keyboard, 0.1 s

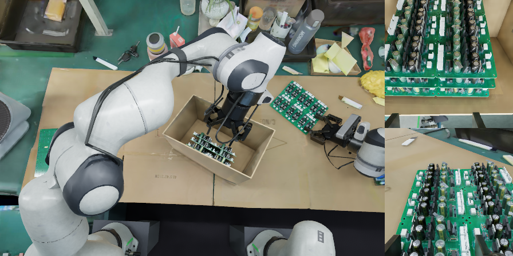R 527 1055 341, -63 48 61, 70 1 72, 78. L 89 794 201, -28 82 -49, 88 3 -47, 77. Camera 1073, 0 96 29, 100 0 0

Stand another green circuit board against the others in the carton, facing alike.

L> a32 s7 i1 q5 j4 x41
